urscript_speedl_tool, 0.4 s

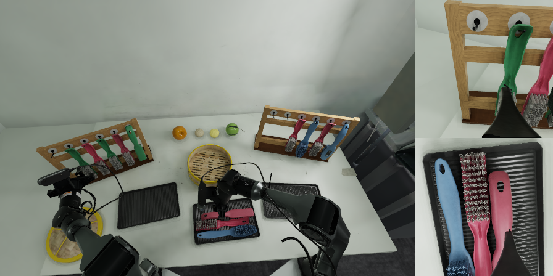R 19 816 302, -18 98 3, -1 -3 100, 38. L -511 668 373, -45 29 85, 89 1 46, 39. Camera 926, -2 79 62, 100 2 0

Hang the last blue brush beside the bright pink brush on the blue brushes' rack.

speedl(in_tool([0.016, -0.009, 0.041, 0.05, -0.13, -0.08]), a=5) # right
rq_move(155) # right
speedl(in_tool([0.000, 0.000, 0.000, 0.00, 0.00, 0.00]), a=5) # left
rq_move(156) # left
